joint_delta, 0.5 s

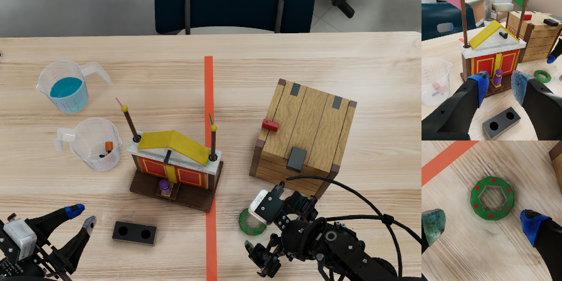R joints -6 40 -39 91 19 15 -24, 209 -94 44, 37 46 -81, 79 -61 2, 75. L joints 10 -73 62 84 -43 -9 -66, 194 194 183, 73 -67 -9, -67 -74 9, 24. Camera 1 2 865, 43 0 -90, 0 -100 0

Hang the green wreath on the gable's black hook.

R527490497464507526501501 L500500500500500500500501
